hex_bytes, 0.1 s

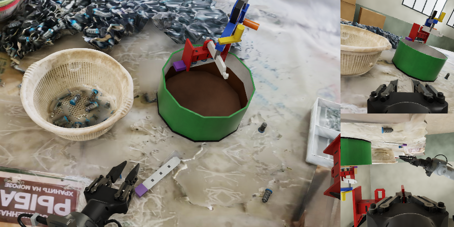R 420 685 318, -98 0 21, -21 0 -98, 5. L 27 778 392, 43 25 87, 88 -35 -33, 31. Camera 851, 12 82 56, 99 -14 0

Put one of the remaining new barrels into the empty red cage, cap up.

800800800800800800FFF85A9868CE76A87F786A40
